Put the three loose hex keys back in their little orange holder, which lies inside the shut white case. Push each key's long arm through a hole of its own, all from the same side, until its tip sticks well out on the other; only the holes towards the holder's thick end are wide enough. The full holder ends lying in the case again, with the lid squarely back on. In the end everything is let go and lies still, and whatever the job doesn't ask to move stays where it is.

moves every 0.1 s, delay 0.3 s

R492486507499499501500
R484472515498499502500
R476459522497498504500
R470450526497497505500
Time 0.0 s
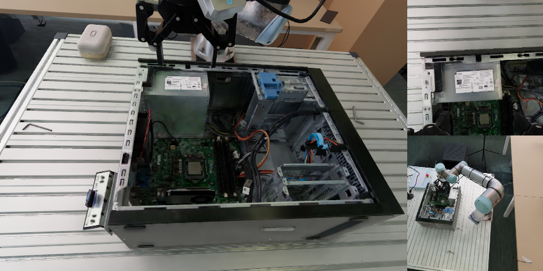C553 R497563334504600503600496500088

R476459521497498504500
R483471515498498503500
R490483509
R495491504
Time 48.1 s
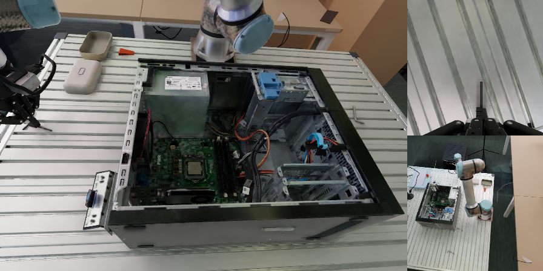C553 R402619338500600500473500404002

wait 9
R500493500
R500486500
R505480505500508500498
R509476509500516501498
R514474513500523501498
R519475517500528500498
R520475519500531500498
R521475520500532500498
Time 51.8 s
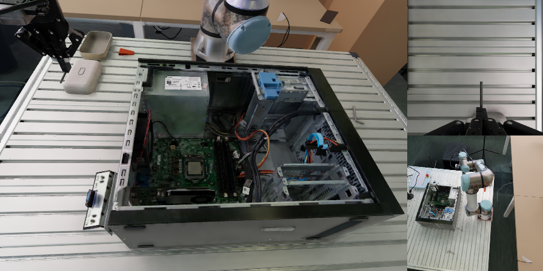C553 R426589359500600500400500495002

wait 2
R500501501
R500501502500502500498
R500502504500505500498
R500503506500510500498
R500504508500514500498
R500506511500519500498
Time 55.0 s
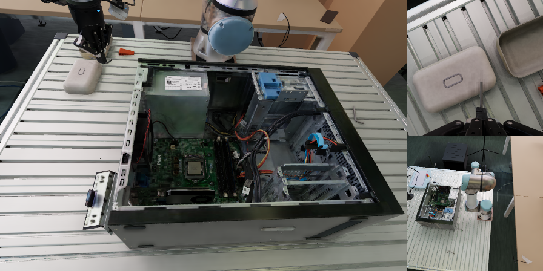C553 R434607393501600500543500590002

R513512519501545500498
R512511518500543501498
R512511516500540501498
R511510515500537501498
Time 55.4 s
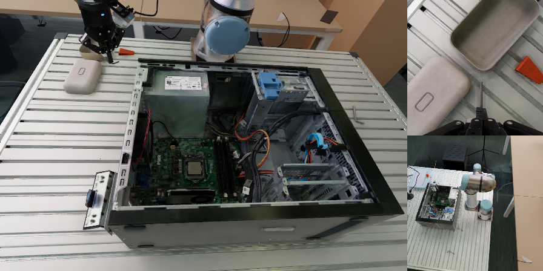C553 R437610398501600500576500565002

R510509513500533501498
R509508512500529500498
R508506510500525500498
R506505508500521500498
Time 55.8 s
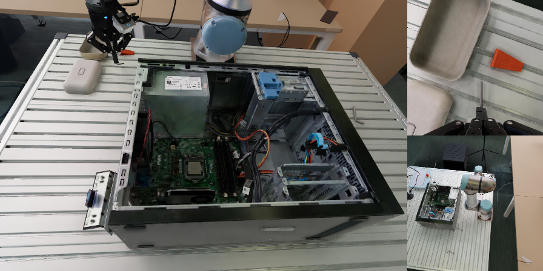C553 R440613402500600500594500535002

R505504506500517500498
R503503504500512500498
R502502503500508500498
R501501502500504500498
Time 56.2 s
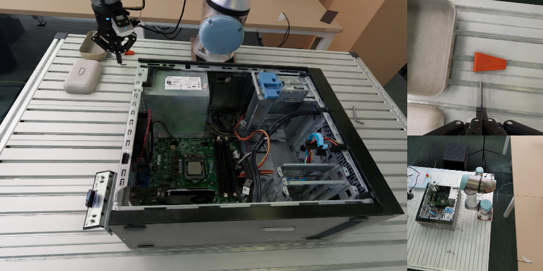C553 R442615405500600500599500514002

hold
hold
hold
hold
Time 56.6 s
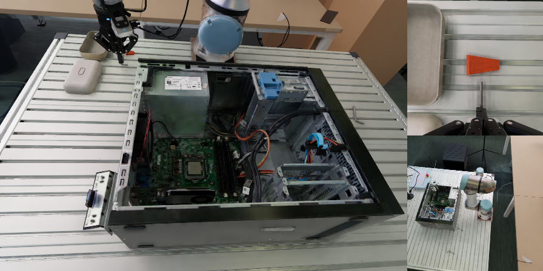C553 R443615406500600500600500506002

R499504502
R499508505
R499512507
R500511506
R500508508
R500505509
R500503508
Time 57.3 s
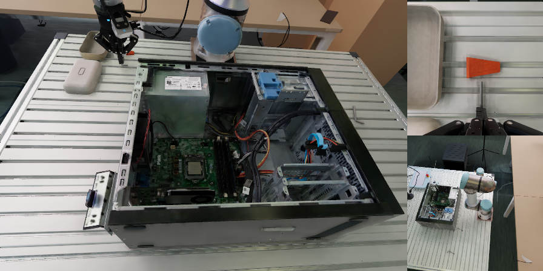C553 R443617407500600500600500506002

R500501507
R500501505
R499501504
R499501503
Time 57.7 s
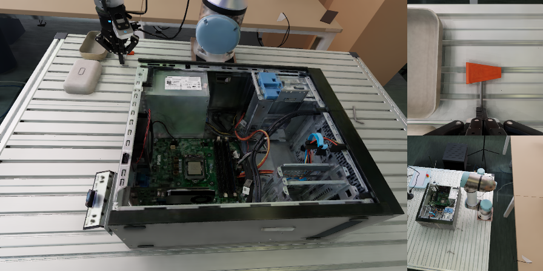C553 R443618409500600500600500506002

R499501503
R500501502
R501501502
R501501503
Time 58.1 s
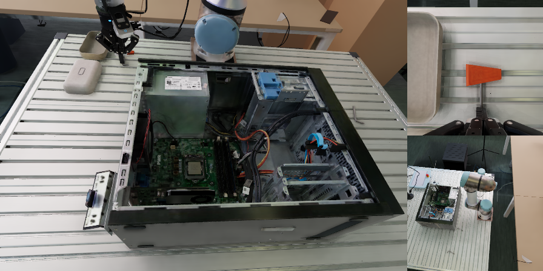C553 R442618410500600500600500506002

R500501505
R500500506
R499500507
R500500506
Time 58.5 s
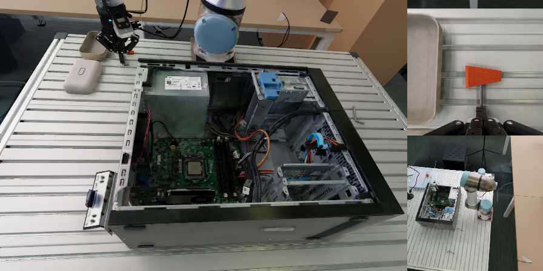C553 R442618411500600500600500506002

R500500506
R500500506
R500500506
R500500505
